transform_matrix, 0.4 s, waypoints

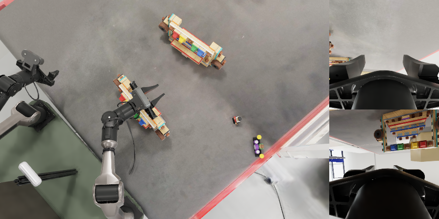R 455 -28 252, 95 -11 -31, 14 99 7, 35. L 193 355 214, 59 17 -79, -27 96 0, 84. Camera 304 -226 1498, 10 10 -99, 74 -68 0
right matrix: -0.295 0.138 0.946 0.455 0.109 0.988 -0.111 -0.028 -0.949 0.070 -0.306 0.252; gripper: 0.035
left matrix: -0.765 -0.268 0.585 0.193 -0.210 0.964 0.166 0.355 -0.609 0.005 -0.794 0.214; gripper: 0.084

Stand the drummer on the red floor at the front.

right matrix: -0.254 0.215 0.943 0.563 0.119 0.974 -0.191 -0.143 -0.960 0.064 -0.273 0.232; gripper: 0.036
left matrix: -0.765 -0.267 0.586 0.193 -0.210 0.964 0.166 0.355 -0.609 0.004 -0.793 0.214
